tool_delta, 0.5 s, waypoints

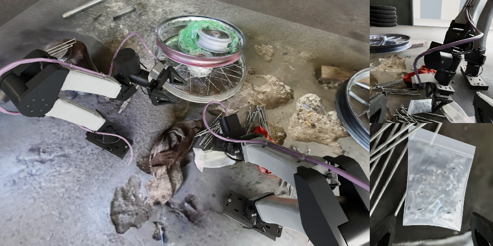R 173 689 239, 3 93 36, 99 3 -15, 68. L -21 471 344, 90 -2 -44, -44 -5 -90, 81. Camera 714, 0 90 44, 100 0 0

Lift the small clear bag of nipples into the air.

R489504512496493499499 L504505500499501503501
